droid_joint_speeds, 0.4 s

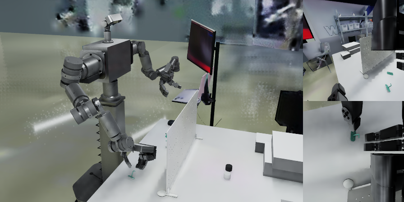R joints 162 -52 -55 63 -133 -52 18, 301 -315 72, -8 -32 -95, -87 -44 22, 40, tips -108 -47 145, -118 -88 145, -95 -105 143, -51 -80 42, -35 -101 42. L joints -92 -60 -142 82 -97 -146 -18, 338 444 340, 92 0 -39, 14 -94 32, 168, tips -105 4 160, -204 187 112, -182 211 113, -47 84 41, -29 104 40. Camera 898 -1679 1015, -32 88 -34, 94 34 0

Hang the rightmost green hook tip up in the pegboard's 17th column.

[-0.20, -0.14, 0.19, -0.35, -0.29, -0.08, 0.20, 0.76, 0.000, 0.000, 0.000, 0.000, 0.000, 0.000, 0.000, 0.000, 0.000, 0.000, 0.000, 0.000, 0.000, 0.000, 0.000, 0.00, 0.00, 0.00, 0.00, 0.00, 0.00, 0.00, 0.00, 0.000, 0.000, 0.000, 0.000, 0.000, 0.000, 0.000, 0.000, 0.000, 0.000, 0.000, 0.000, 0.000, 0.000, 0.000]
